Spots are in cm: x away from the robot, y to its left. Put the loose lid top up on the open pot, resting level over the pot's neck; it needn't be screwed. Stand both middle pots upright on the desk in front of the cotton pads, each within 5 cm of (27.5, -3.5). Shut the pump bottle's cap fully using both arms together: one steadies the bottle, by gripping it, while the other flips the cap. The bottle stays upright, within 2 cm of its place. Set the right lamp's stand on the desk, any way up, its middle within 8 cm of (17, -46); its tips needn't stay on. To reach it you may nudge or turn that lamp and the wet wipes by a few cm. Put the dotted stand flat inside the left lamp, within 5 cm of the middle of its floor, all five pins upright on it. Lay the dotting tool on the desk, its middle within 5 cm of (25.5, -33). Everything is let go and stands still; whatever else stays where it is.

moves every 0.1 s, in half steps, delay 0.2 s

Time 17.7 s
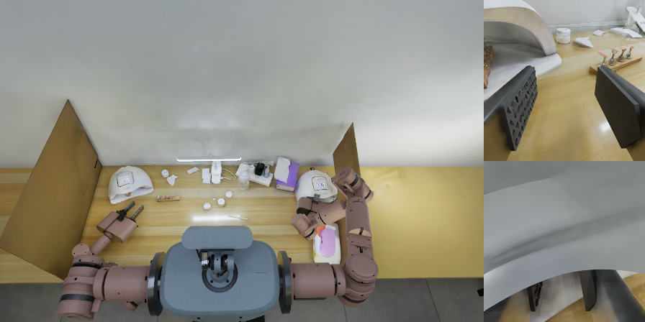C556 R603839429529550581594500467022e617740381 L389830408553525581584495446045e402806302

R500500500500500500505 L623482503492554519500
L624486511492550519500
L625488520494546521500
L624490524494542523500
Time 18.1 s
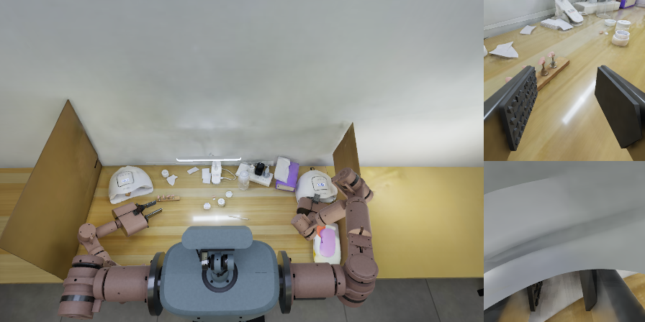C556 R603839429529550581594500467022e617740381 L415827408576538553557499418045e396806311

L625494525494538523500
L625496525495534522500
L625500522494530521500
L626502521494528521500
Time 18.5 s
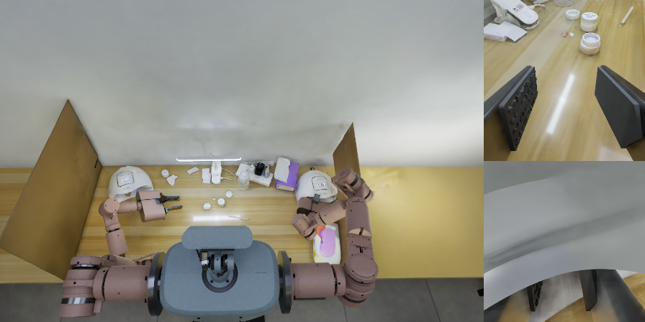C556 R603839429529550581594500467022e617740381 L440826413580553529533502406045e399802327

L624502517495524522500
L624504514495522522500e520470559
L602504509498518516500e499476550
L575506506499514514500
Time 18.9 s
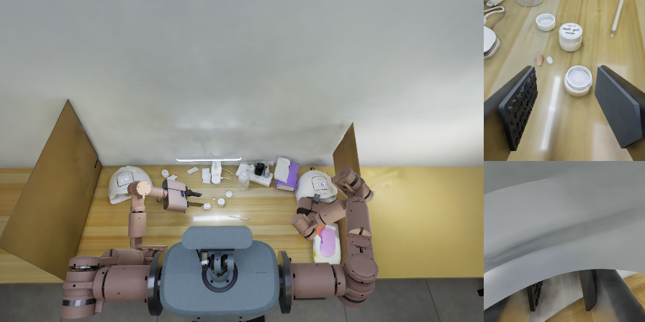C556 R603839429529550581594500467022e617740381 L466827416574566512516500401045e407797340

L538504504499506507500
L514498501e495496509
Le488500503
hold
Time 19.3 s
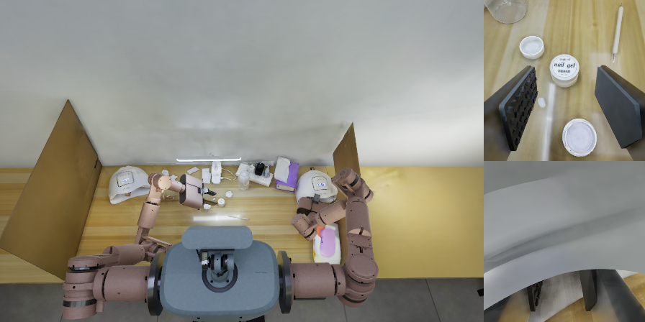C556 R603839429529550581594500467022e617740381 L475828417571570508510501401045e408793346

hold
hold
hold
R503494490496504502500 L514514501
R506488479493506502500 L526528503
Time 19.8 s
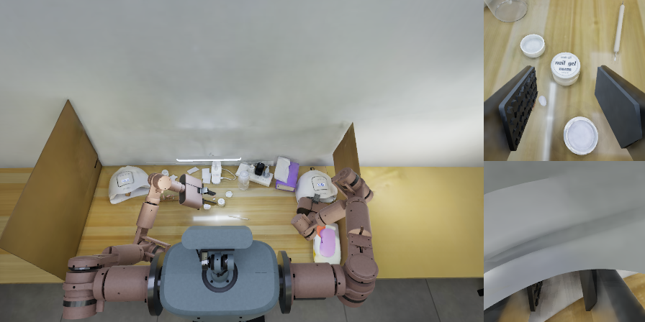C556 R603839429529550581594500467022e617740381 L475828417571570508510501401045e407794346

R509486469489508504500 L530530501497500500500e481498508
R510486462488508506500 L526526500e470498512
R506486457487512507500 L517526501
R505486455485514506500 L516522502
